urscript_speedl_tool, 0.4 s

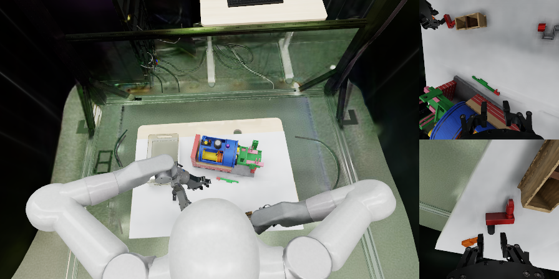R 250 1182 182, 30 93 20, -57 0 82, 25. L -48 1054 288, 52 85 -1, -84 51 -20, 24. Camera 1229, -2 90 43, 100 2 0

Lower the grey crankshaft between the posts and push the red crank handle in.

speedl(in_tool([-0.004, 0.008, -0.004, -0.02, -0.01, 0.00]), a=5) # right
rq_move(166) # right
speedl(in_tool([0.028, 0.076, 0.003, 0.04, -0.04, -1.10]), a=5) # left
rq_move(170) # left
